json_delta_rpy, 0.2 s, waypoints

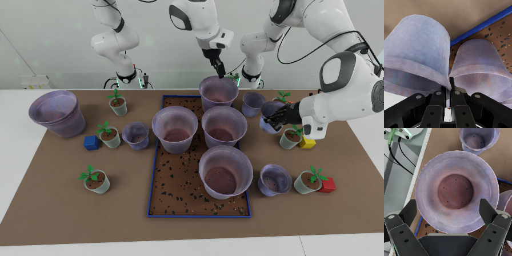R 303 112 264, -16 32 -93, 95 29 -6, 88. L 560 284 229, -46 -34 -82, 73 -67 -13, 6. Camera 1003 -44 802, -58 4 -81, 4 100 2

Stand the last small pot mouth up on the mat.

{"right": {"position": {"x": 0.0, "y": -0.1, "z": 0.0}}, "left": {"position": {"x": 8.6, "y": -0.8, "z": -72.4}, "rotation": {"roll": -4.2, "pitch": 5.0, "yaw": 2.4}, "grip": 0.00}}
